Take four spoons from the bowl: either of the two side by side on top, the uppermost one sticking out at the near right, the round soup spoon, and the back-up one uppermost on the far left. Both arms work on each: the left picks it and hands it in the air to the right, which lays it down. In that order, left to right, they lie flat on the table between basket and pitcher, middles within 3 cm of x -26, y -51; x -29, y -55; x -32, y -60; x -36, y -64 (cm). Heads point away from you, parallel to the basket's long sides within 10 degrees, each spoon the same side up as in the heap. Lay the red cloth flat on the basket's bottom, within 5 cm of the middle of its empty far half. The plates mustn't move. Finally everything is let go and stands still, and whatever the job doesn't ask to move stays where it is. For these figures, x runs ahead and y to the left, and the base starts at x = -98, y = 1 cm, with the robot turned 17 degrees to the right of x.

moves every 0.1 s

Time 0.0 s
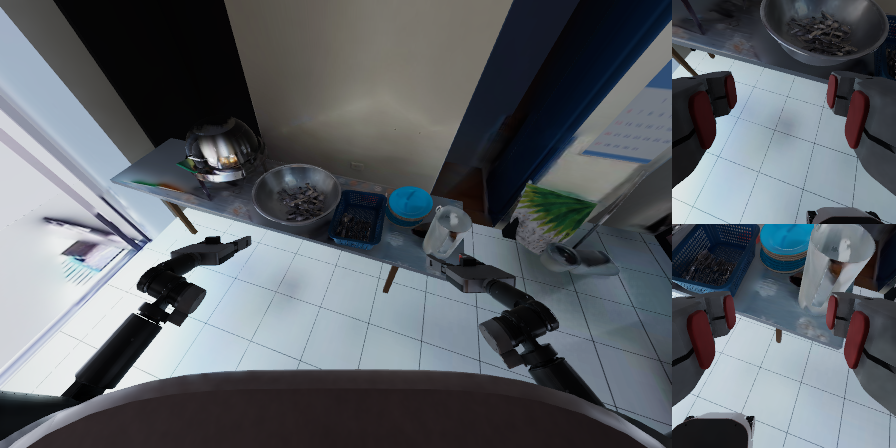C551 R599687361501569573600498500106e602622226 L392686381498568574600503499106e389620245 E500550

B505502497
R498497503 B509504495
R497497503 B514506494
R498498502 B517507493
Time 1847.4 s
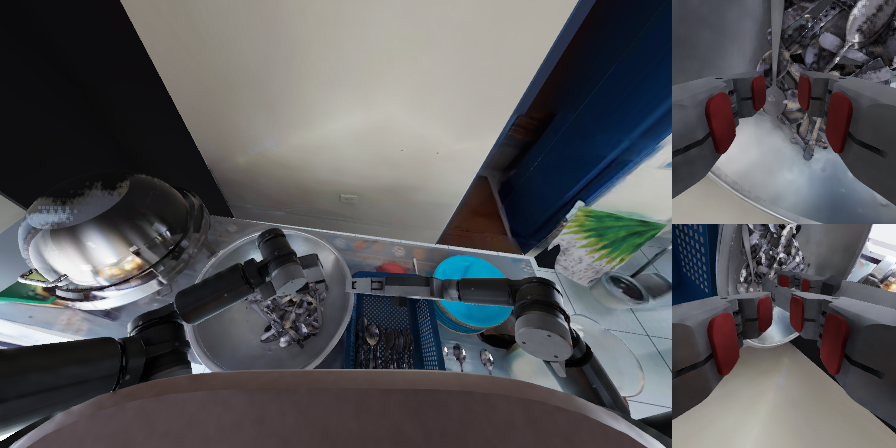C551 R510663316428562531432430481028e606627235 L474702329511598516402513485042e422607270 E500550

L491498499
L492499498
L492499499500500500507
L495499500
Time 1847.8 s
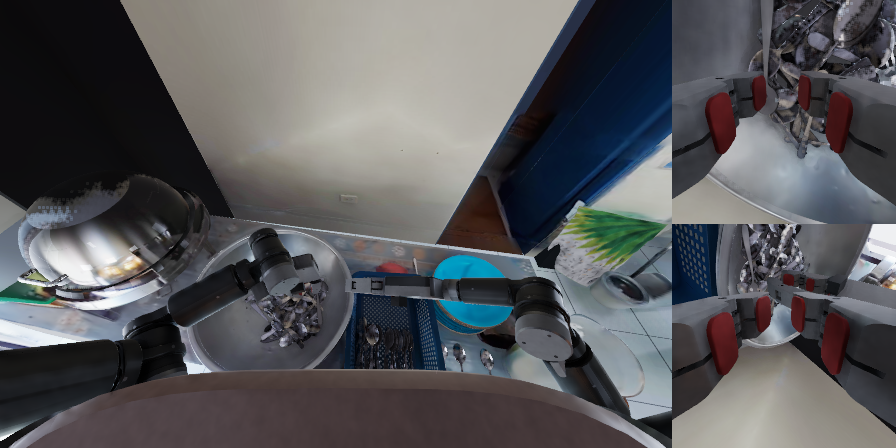C551 R510663316428562531432430481029e606627235 L471701329511598516402513485042e419609270 E500550

L496500500
L495500499500501500506
L494500499
R500500500500500500507 L495500499
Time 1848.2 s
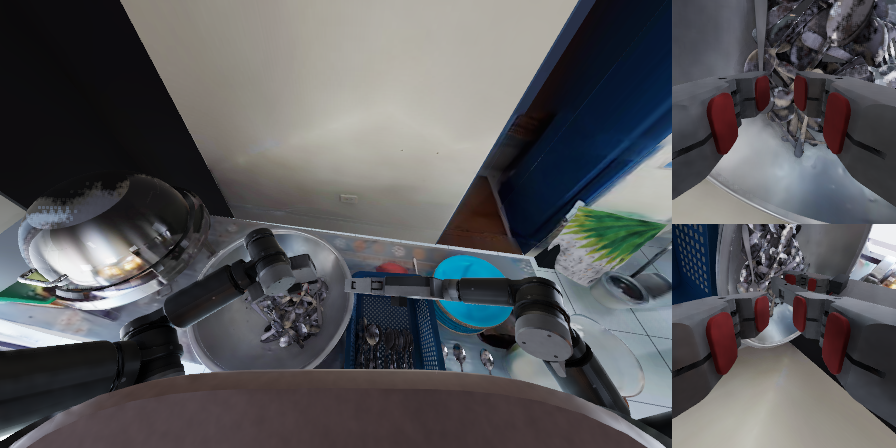C551 R510663316428562531432430481032e606627235 L469701329511598516402513485033e418610269 E500550

L495500499500500500507
L496500499
R500500500500500500505 L496500500
L497499500500500500505
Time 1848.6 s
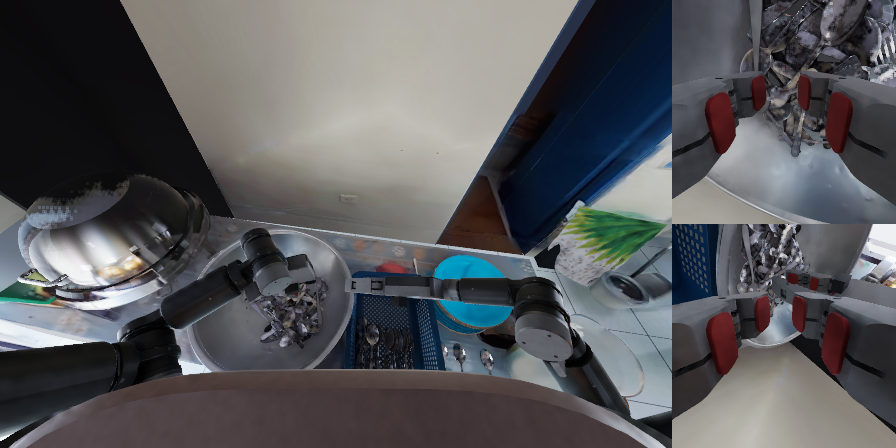C551 R510663316428562531432430481031e606627235 L467701329511598516402513485043e416611269 E500550

L497500499
R500500500500500500505 L498500499
L498500500500500500505
L497500500
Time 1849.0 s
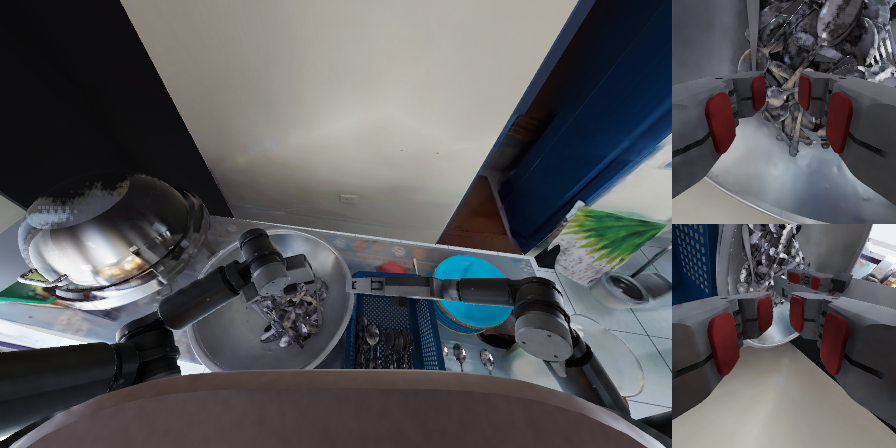C551 R510663316428562531432430481028e606627235 L466701328511598516402513485040e416611269 E500550

L497500499
L498500499
L498500500500500500505
L497500500
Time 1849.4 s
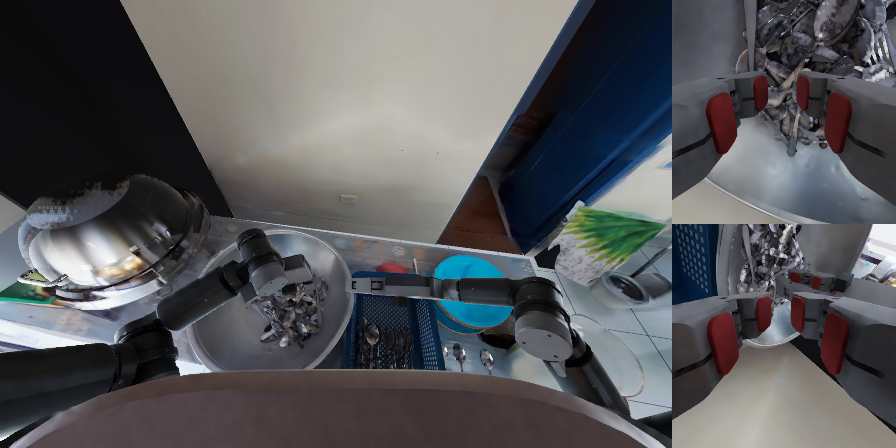C551 R510663316428562531432430481030e606627235 L465701328511598516402513485037e415612268 E500550

R500500500500500500505 L497500500
L498500500500500500508
L498500500
R500500500500500500506
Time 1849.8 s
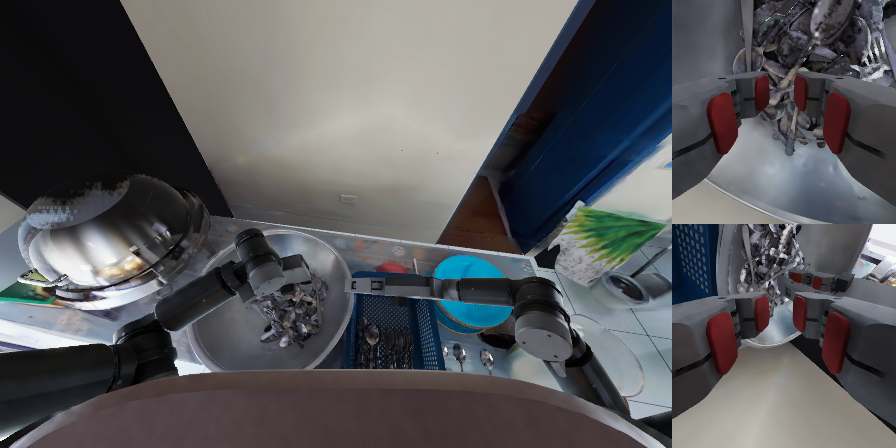C551 R510663316428562531432430481031e606627235 L464701328511598516402513485038e414612268 E500550

L499500500500500500509
hold
R500500500500500500506
L500500499500500500508
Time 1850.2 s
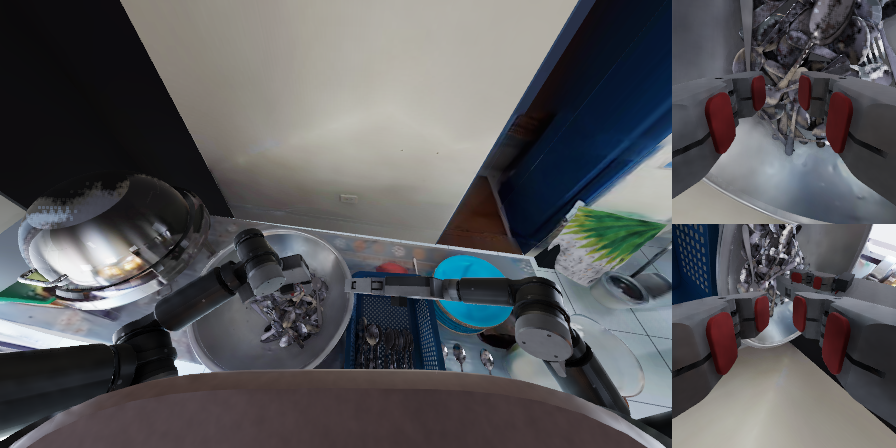C551 R510663316428562531432430481029e606627235 L464700328511598516402513485042e414612268 E500550

hold
hold
L500500500500500500508
hold
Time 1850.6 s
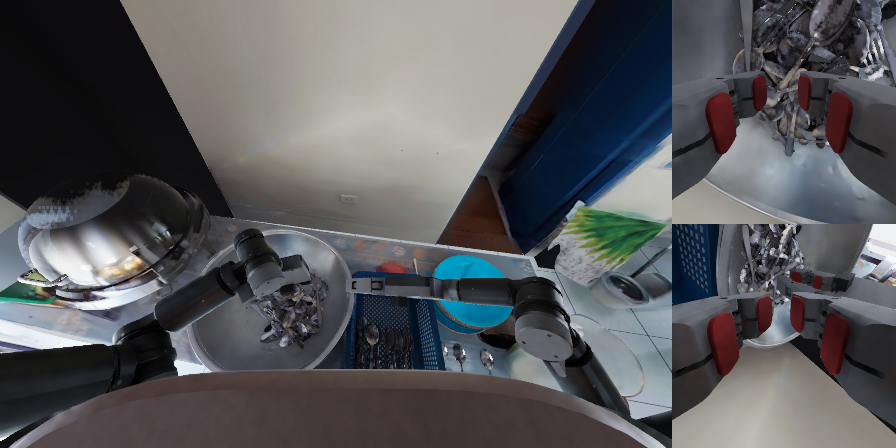C551 R510663316428562531432430481029e606627235 L464701328511598516402513485038e414612268 E500550

hold
L500500500500500500507
hold
hold
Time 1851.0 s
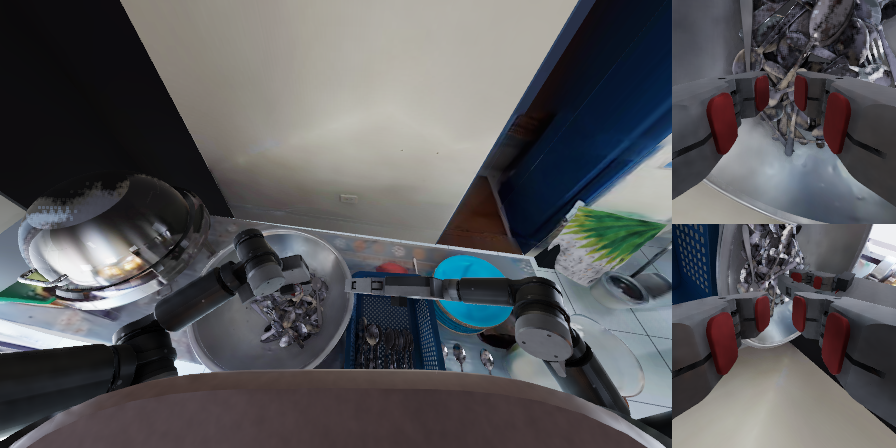C551 R510663316428562531432430481032e606627235 L464701328511598516402513485039e414612268 E500550

L500500500500500500507
hold
hold
R500500500500500500505 L500500500500500500505
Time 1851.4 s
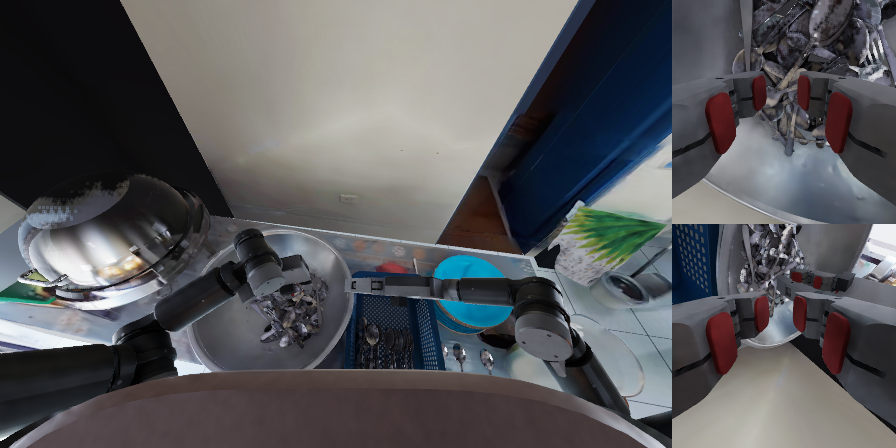C551 R510663316428562531432430481031e606627235 L464701328511598516402513485042e414612268 E500550

L500500500500500500505
hold
R500501500500500500505
L500500500500500500505
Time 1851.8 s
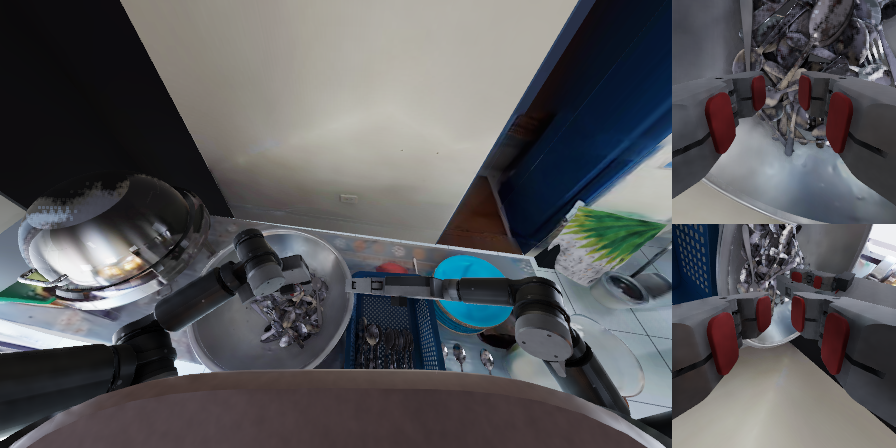C551 R510663316428562531432430481028e606627235 L464701328511598516402513485040e414612268 E500550

hold
R500500500500500500506 L500501500500500500505
hold
hold
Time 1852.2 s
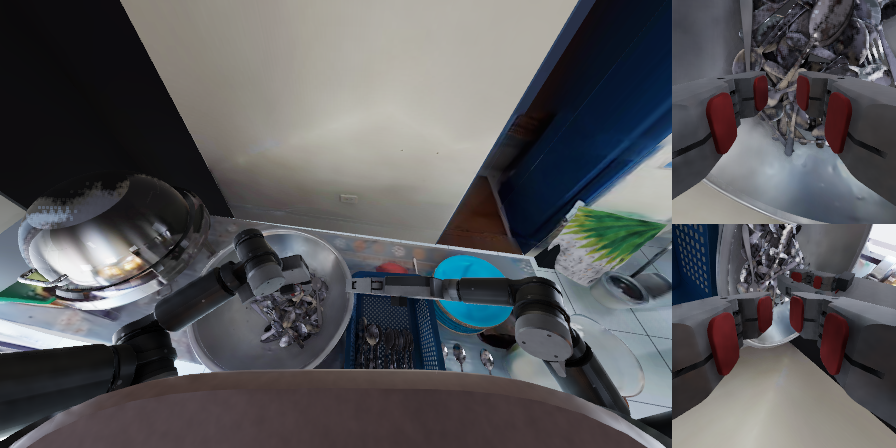C551 R510663316428562531432430481029e606627235 L464701328511598516402513485038e414612268 E500550

R500500500500500500506
L500500500500500500507
B500495500
B500490500
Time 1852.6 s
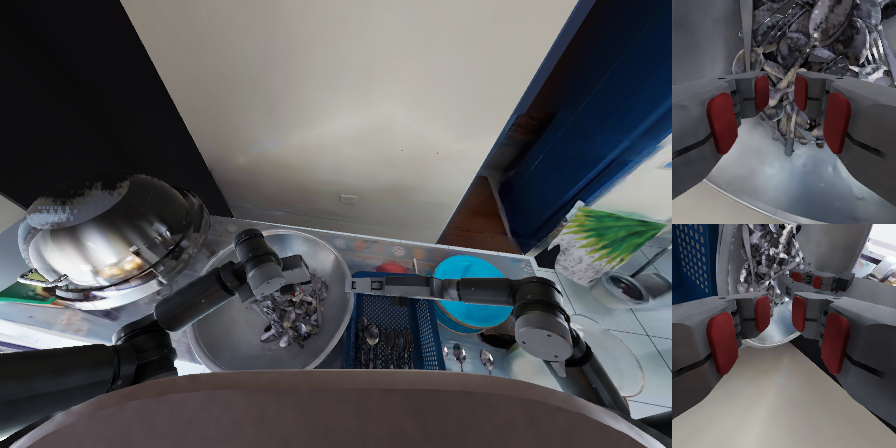C551 R510663316428562531432430481030e606627235 L464701328511598516402513485034e414612268 E500550

L500500500500500500508 B500485500
B500482500
B500481500
R500501500500500500505 L500500500500500500507 B500481500
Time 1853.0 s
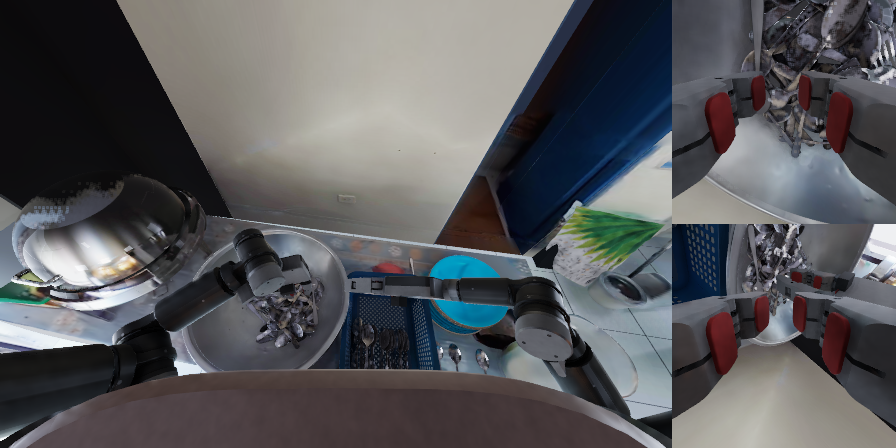C551 R511661320428562531432430481031e607626239 L465699332511598516402513485043e415611272 E500550

B500481500
B500482500
R500500500500500500507 L500500500500500500508 B499482500
B499482500
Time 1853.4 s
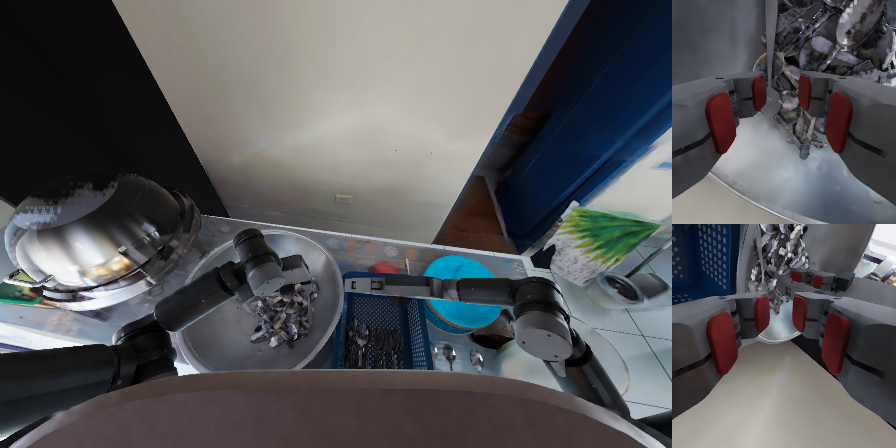C550 R512658323427562530432430480028e610622243 L466696334510598516402513484039e417607273 E500550

B499482500
R500500500500500500505 L501500500500500500506 B499481500
B500481500
B500486500
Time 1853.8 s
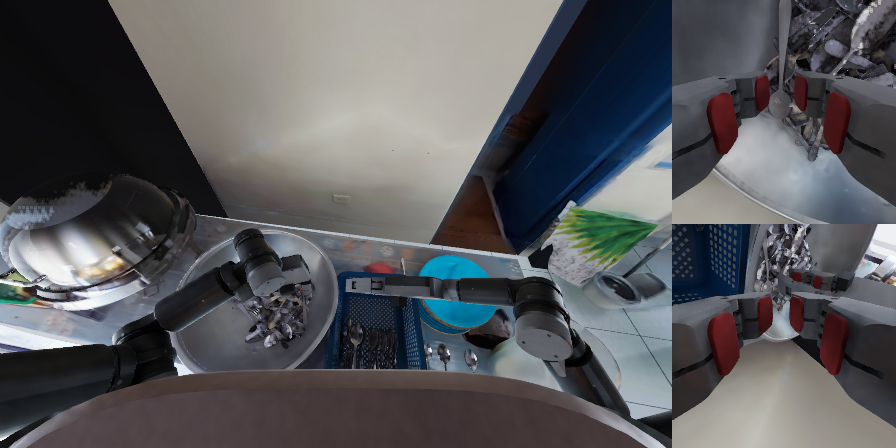C551 R514661316428562531432430481028e611625236 L468699328511598516402513484038e418610268 E500550

L500500500500500500505 B500491500
hold
hold
hold
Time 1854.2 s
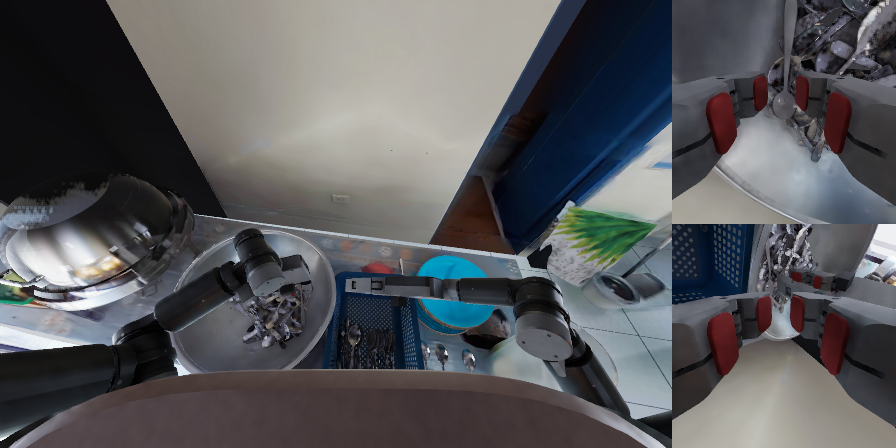C550 R508657321427562530432430480030e606621241 L463695333511598516402513484040e413607273 E500550

R500500500500500500505 L500500500500500500507
hold
hold
R500500500500500500507 L500500500500500500508
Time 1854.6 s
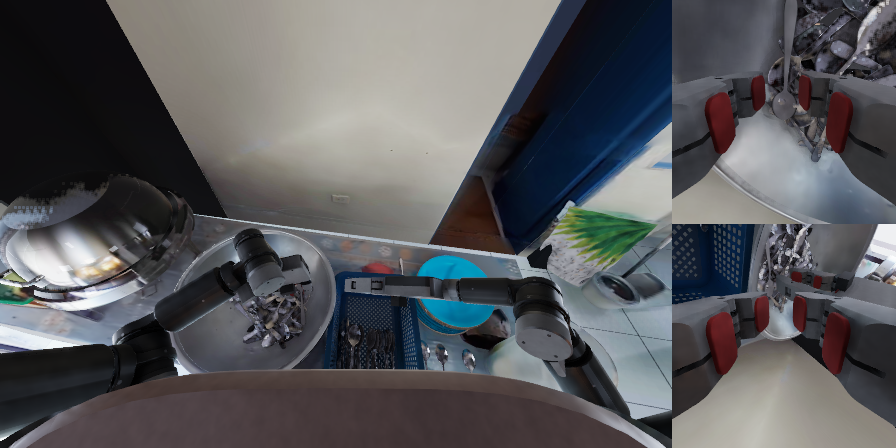C550 R508657321427562530432430480032e606621241 L463695333511598516402513484042e413607273 E500550

hold
hold
R500500500500500500506 L500500500500500500509
hold
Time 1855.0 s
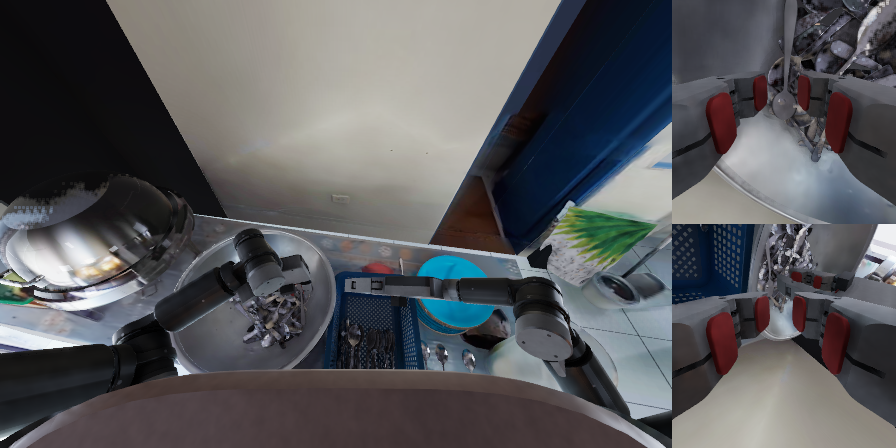C550 R508657321427562530432430480032e606621241 L463695333511598516402513484040e413607273 E500550

hold
R500500500500500500505 L500500500500500500508
hold
hold
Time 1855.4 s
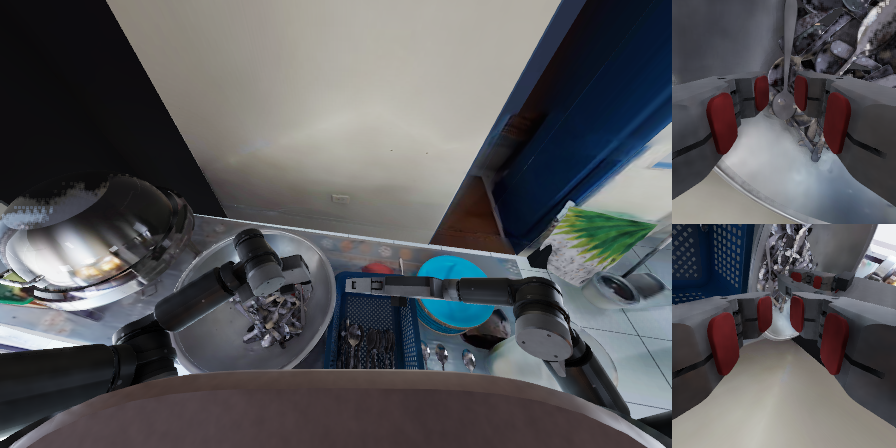C550 R508657321427562530432430480028e606621241 L463695333511598516402513484039e413607273 E500550

L500500500500500500507
R500501500500500500505
hold
L500501500500500500506
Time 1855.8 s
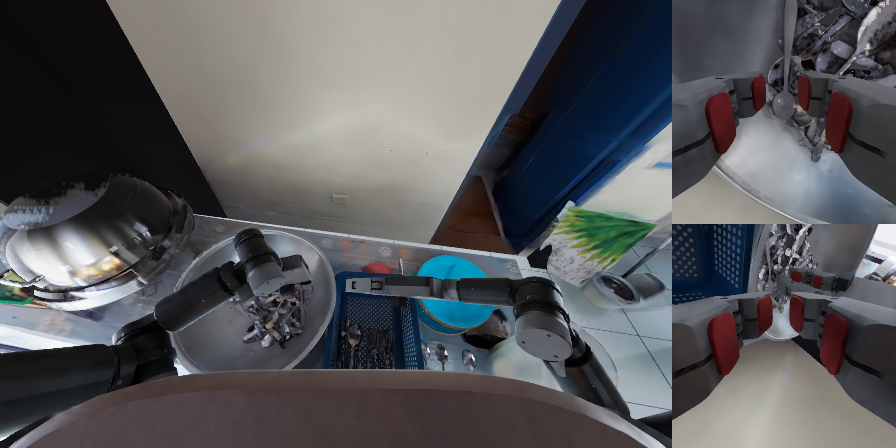C550 R508657321427562530432430480029e606621241 L463695333511598516402513484042e413607273 E500550

R500500500500500500506
hold
L499500500500500500505
R500500500500500500505
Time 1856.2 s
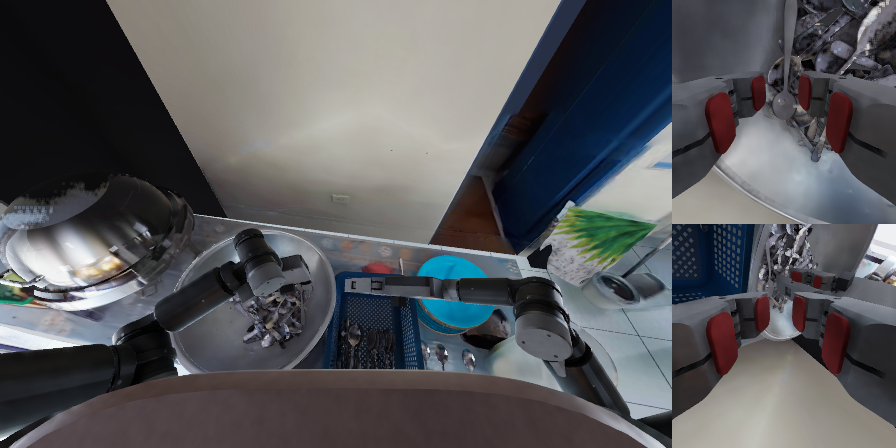C550 R508657321427562530432430480032e606621241 L463695333511598516402513484039e413607273 E500550

hold
L500500500500500500505
hold
hold
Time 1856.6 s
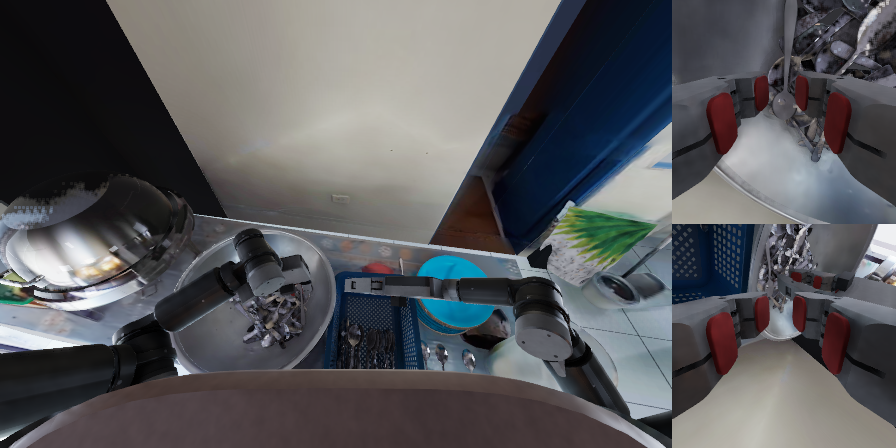C550 R508657321427562530432430480030e606621241 L463695333511598516402513484037e413607273 E500550

hold
L500500500500500500506
R500500500500500500506
hold
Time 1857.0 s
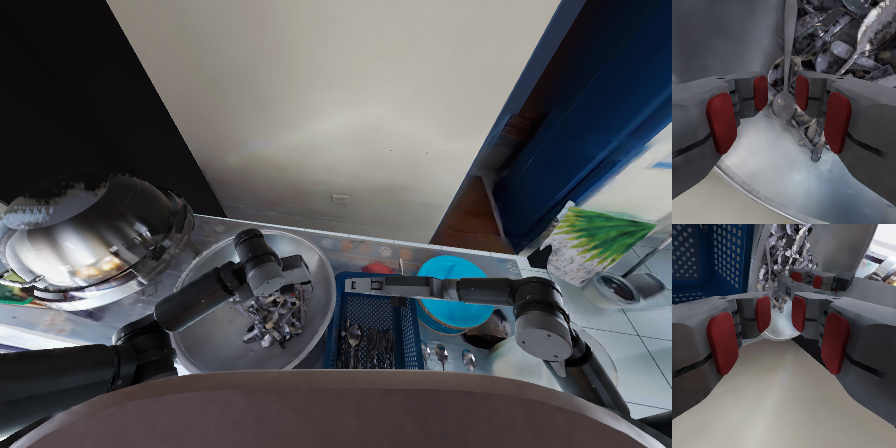C550 R508657321427562530432430480027e606621241 L463695333511598516402513484040e413607273 E500550

L500500500500500500507
R500500500500500500506
hold
L500500500500500500507
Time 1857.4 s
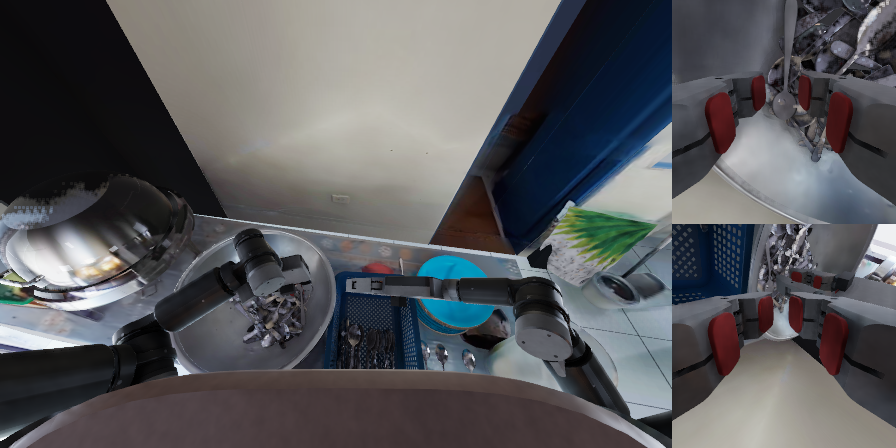C550 R508657321427562530432430480024e606621241 L463695333511598516402513484043e413607273 E500550

R500500500500500500506
hold
L500500500500500500509
R500500500500500500506
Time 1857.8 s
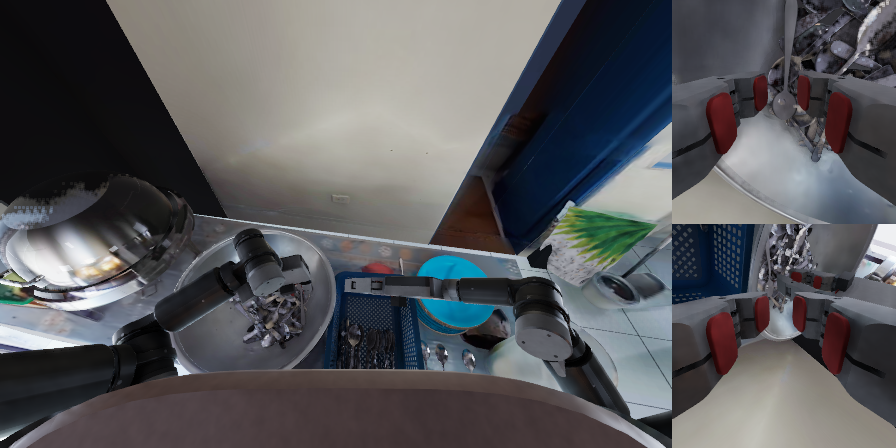C550 R508657321427562530432430480032e606621241 L463695333511598516402513484037e413607273 E500550

hold
L500500500500500500509
hold
R500500500500500500505
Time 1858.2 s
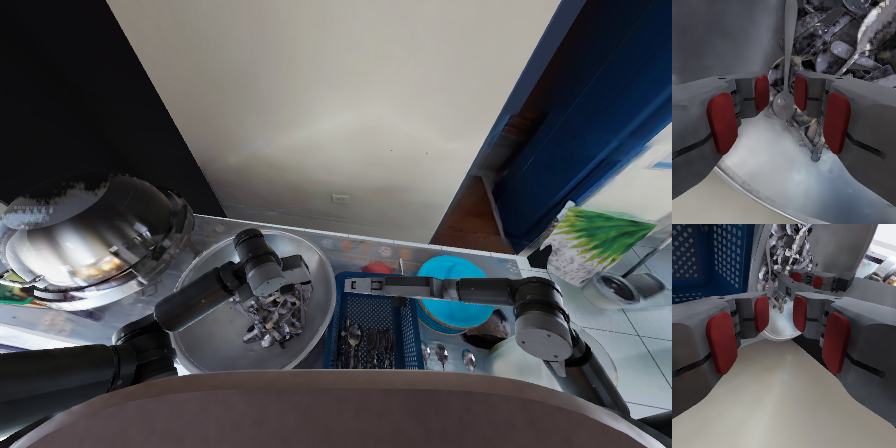C550 R508657321427562530432430480031e606621241 L463695333511598516402513484039e413607273 E500550

L500500500500500500508
hold
R500500500500500500506
L500501500500500500508
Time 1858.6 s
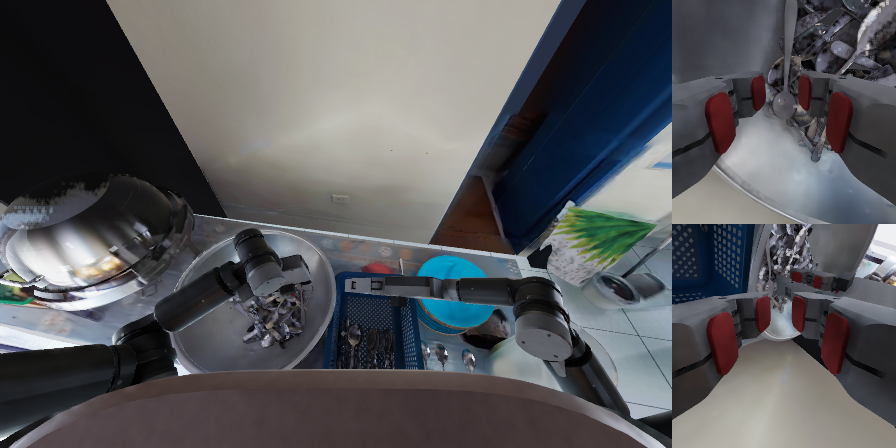C550 R508657321427562530432430480027e606621241 L463695333511598516402513484042e413607273 E500550

hold
R500500500500500500507
L500500500500500500508
hold
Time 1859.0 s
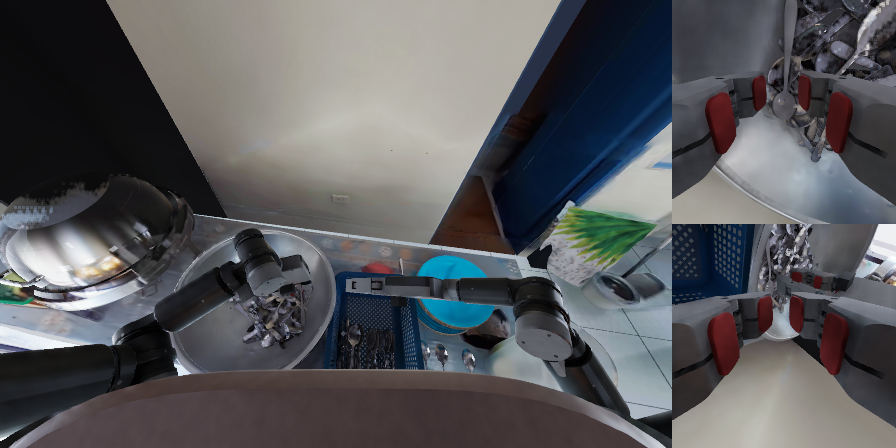C550 R508657321427562530432430480029e606621241 L463695333511598516402513484038e413607273 E500550

R500500500500500500505
L500500500500500500506
hold
R500500500500500500505
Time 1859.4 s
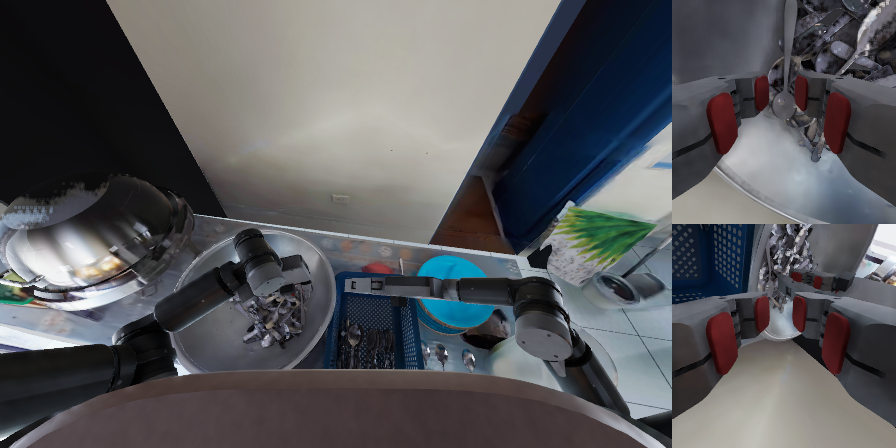C550 R508657321427562530432430480032e606621241 L463695333511598516402513484035e413607273 E500550

L500500500500500500505
hold
R500500500500500500505
hold
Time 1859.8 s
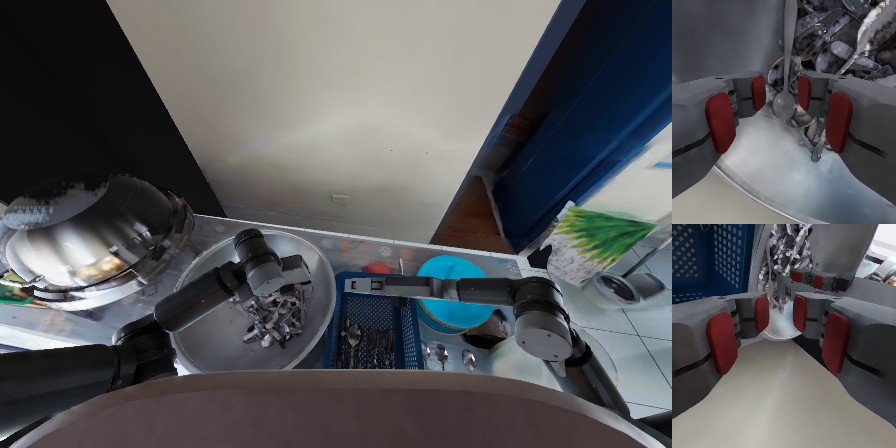C550 R508657321428562530432430480030e606621241 L463695333511598516402513484043e413607273 E500550

hold
hold
hold
L501500500500500500505
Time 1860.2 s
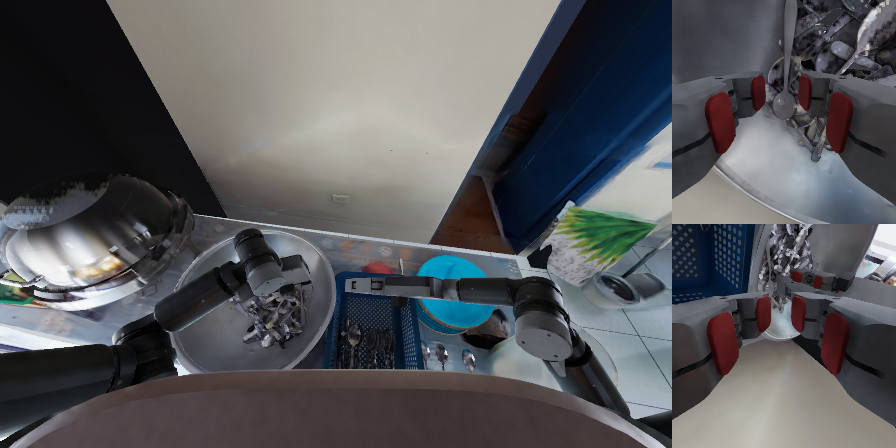C550 R508657321428562530432430480028e606621241 L463695333511598516402513484041e413607273 E500550

hold
R500500500500500500506
L500500500500500500508
hold
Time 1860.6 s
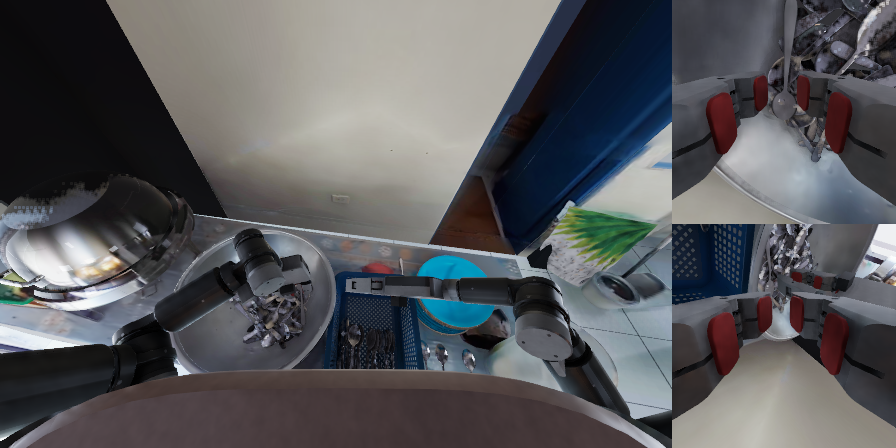C550 R508657321428562530432430480026e606621241 L463695333511598516402513484039e413607273 E500550

R500500500500500500506
L500500500500500500508
hold
R501501500500500500506 L500505501499500501485
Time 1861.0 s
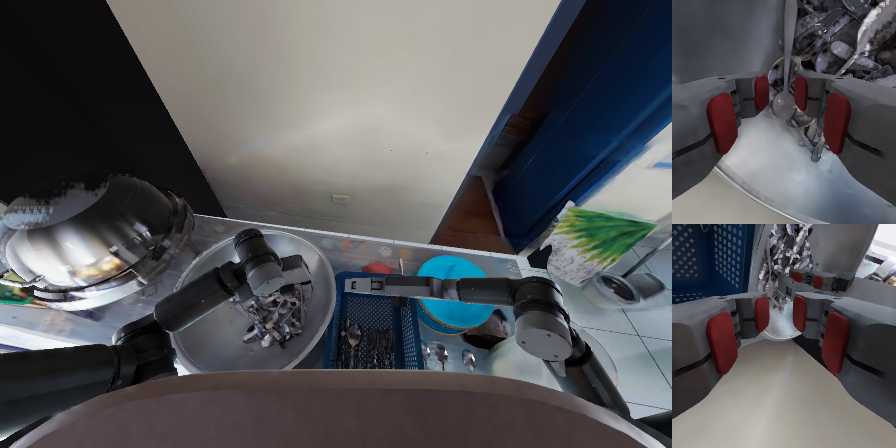C550 R508657321428562530432430480032e606621241 L463695333511598516402513484034e413607273 E500550

L501509502498500503492
L501509503498499503511
L501508503499499502500
L500505501
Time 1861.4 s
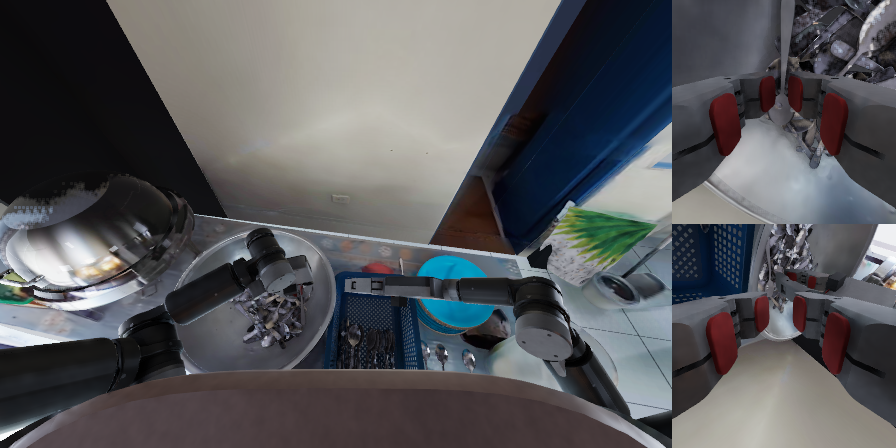C550 R508657321427562530432430480030e606621241 L462699333506599513402509483023e417603275 E500550

L500504501499500501500
L500506502499500502500
L500506502499500502500
L501505501499500501505
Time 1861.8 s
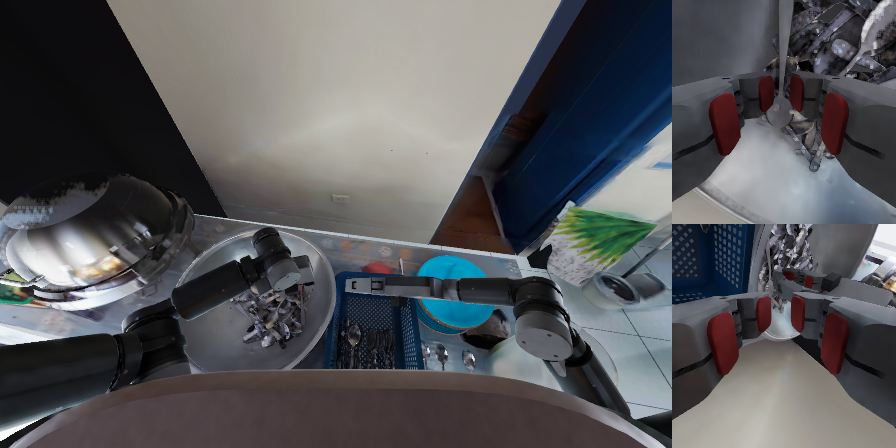C550 R508657321427562530432430480028e606621241 L462701334504599512402506483024e418601277 E500550

L501504502499500501500
R500500500500500500505 L501504502499500502500e504490508
L500503501
L499503502
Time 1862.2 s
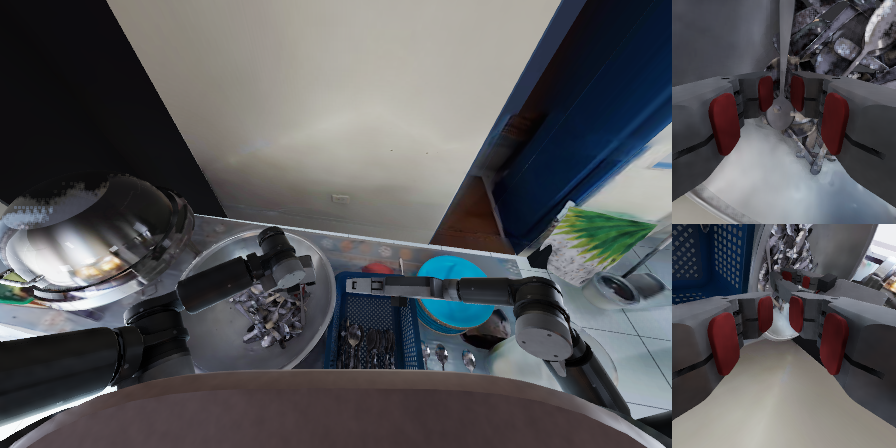C550 R509657321427562530432430480028e606621241 L463703334502599510402504482024e420598279 E500550

R500500500500500500505 L500504501499499500500
L500503500
L501502500500500501505
L500502500
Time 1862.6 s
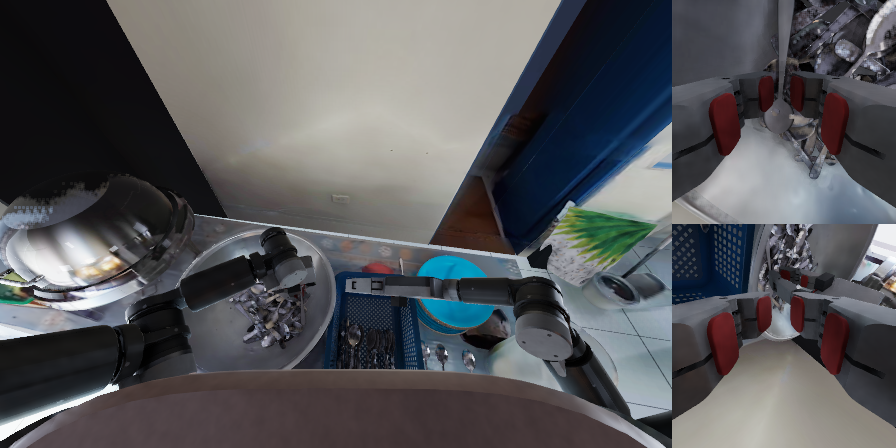C550 R508657321427562530432430480030e606621241 L463705334502600509402503482023e421597280 E500550

R500500500500500500506 L501502501
L500502501
L500502500
R500500500500500500505 L500502500
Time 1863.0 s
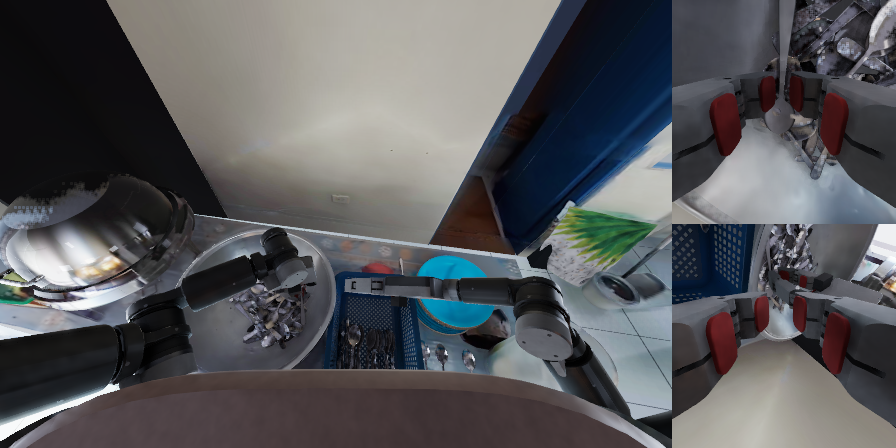C550 R508657321427562530432430480033e606621241 L463705335502600510402503482023e422597280 E500550

L500502500
L500503500500500500505
R500501500500500500505 L500503500
L500502500
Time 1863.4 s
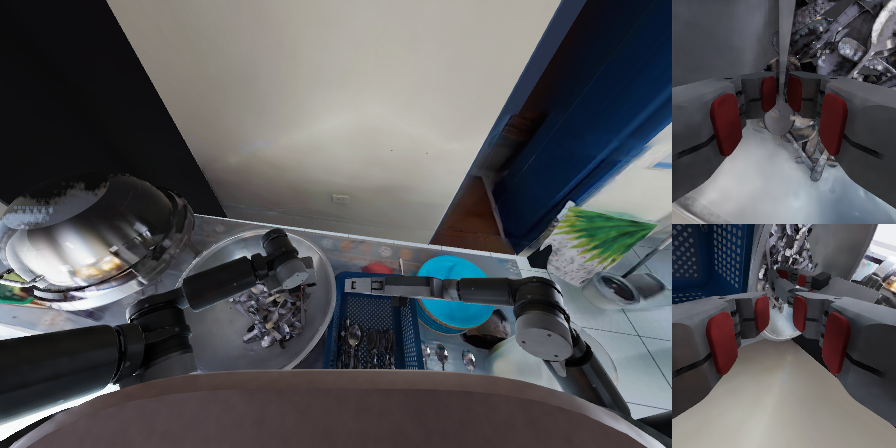C550 R508657321427562530432430480029e606621241 L463707335502600510402503481021e422597280 E500550

L500502500
L500502500
hold
hold
